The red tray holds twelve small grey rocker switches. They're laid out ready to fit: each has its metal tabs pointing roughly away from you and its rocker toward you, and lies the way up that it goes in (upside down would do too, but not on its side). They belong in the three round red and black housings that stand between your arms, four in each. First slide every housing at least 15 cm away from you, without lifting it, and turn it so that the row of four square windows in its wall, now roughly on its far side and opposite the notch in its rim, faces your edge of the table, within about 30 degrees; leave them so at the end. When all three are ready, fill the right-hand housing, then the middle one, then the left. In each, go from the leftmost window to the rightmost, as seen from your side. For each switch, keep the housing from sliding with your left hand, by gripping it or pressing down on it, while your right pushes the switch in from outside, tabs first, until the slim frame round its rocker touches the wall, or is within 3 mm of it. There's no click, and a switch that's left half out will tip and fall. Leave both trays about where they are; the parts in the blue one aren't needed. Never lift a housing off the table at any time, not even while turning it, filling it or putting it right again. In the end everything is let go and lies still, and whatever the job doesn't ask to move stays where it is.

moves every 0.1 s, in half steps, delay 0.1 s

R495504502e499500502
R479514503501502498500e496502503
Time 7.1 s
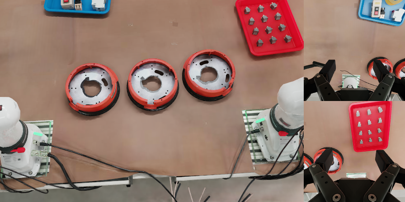C570 R612664457503600494600497504083e627604345 L362662441501600491599500513083e367605329

R453532507501504498500e492502507
R421552509503508495500e486504511
R390574508503512493500e480506515
R366594503506514492500e474506517
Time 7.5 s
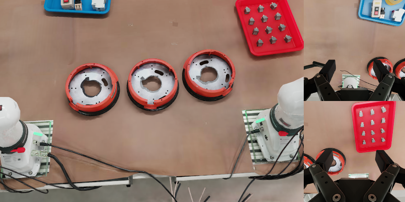C570 R603670458503600494600497502083e625605346 L362662441501600491599500513083e367605329

R348610495507514490500e468508516
R334622482510516489500e464508516
R320630464510516489500e459510516
R310636444511516490500e458510514
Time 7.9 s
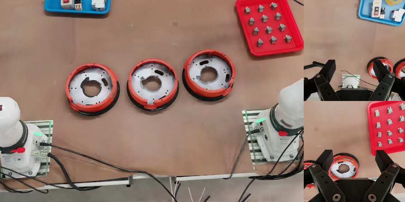C570 R576687455506600496600494494083e620606349 L362662441501600491599500513083e367605329

R303640421512516493500e455512512
R302642398511516494500e454512509
R308642377512516497500e451512506
R318638357512516499500e451514501
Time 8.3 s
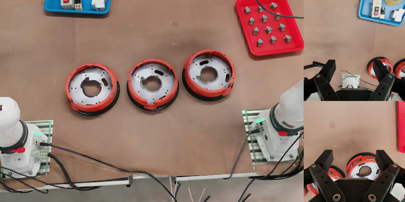C570 R543709440508600499599492486083e612608352 L362662441501600491599500513083e367605329

R330634339510516502500e450512499
R348626325509514504500e452512495
R367616318506514505500e455512492
R387606317506512507500e459512489
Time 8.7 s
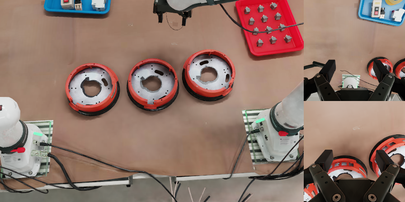C570 R514732408505600500597495478083e604611352 L362662441501600491599500513083e367605329

R407594322504512506500e461510488
R426582333504510506500e466510488
R444570350502510505500e472508489
R460556373502508505500e478506490
